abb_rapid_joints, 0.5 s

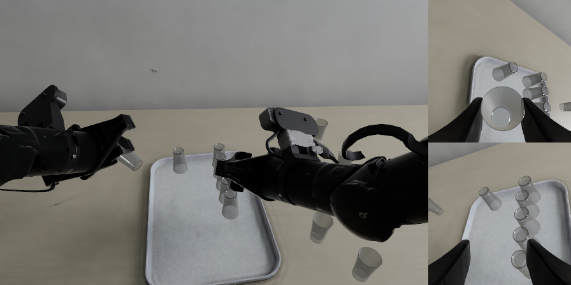R joints 33 100 -36 -5 -26 38, 346 -59 130, 69 50 -52, 26 -84 -47, 50. L joints -23 89 -41 10 -6 -56, 373 144 152, 72 -31 -62, 13 -82 56, 32. Camera 6 -21 462, 78 1 -63, 0 -100 -2
T_ROB_R: MoveAbsJ [33.1,99.8,-35.8,-4.7,-25.9,37.7], vmax, fine, tool0;
T_ROB_R: g_MoveTo 49.8;
T_ROB_L: MoveAbsJ [-23.5,88.9,-40.5,10.2,-5.8,-55.8], vmax, fine, tool0;
T_ROB_L: g_MoveTo 32.2;

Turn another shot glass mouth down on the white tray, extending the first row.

T_ROB_R: MoveAbsJ [31.8,102.5,-36.5,-14.2,-35.7,68.8], vmax, fine, tool0;
T_ROB_R: g_MoveTo 50.5;
T_ROB_L: MoveAbsJ [-29.7,90.8,-37.7,12.8,-19.5,-79.4], vmax, fine, tool0;
T_ROB_L: g_MoveTo 28.4;
